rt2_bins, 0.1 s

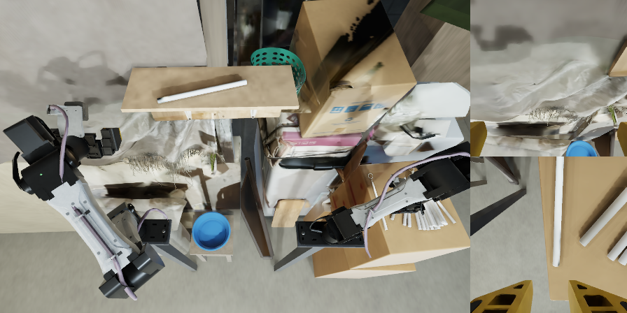R 116 -598 478, -2 4 -100, 8 -100 -4, 25. L 190 361 877, 82 1 -57, 2 -100 1, 94. Camera -179 -14 1461, 46 1 -89, 2 -100 -1

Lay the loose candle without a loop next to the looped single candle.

0 133 132 150 125 124 128 185 128 128 128 128 128 128 0
